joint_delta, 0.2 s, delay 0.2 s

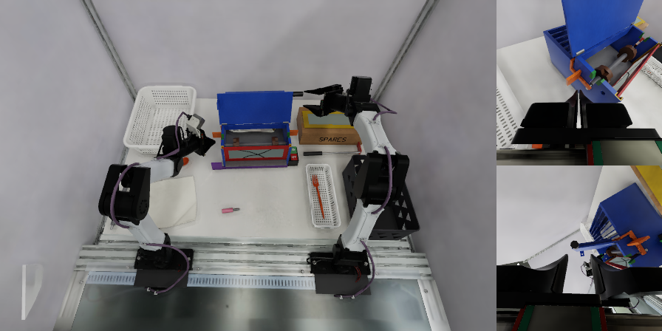R joints -3 113 99 -21 -40 85, 530 -199 264, 67 61 -42, -51 -3 -86, 47. L joints -7 98 46 31 34 2, 433 165 123, 72 -64 -28, -62 -77 18, 0. Camera -171 2 960, 51 2 -86, 3 -100 0

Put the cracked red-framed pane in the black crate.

R496483499497413298499
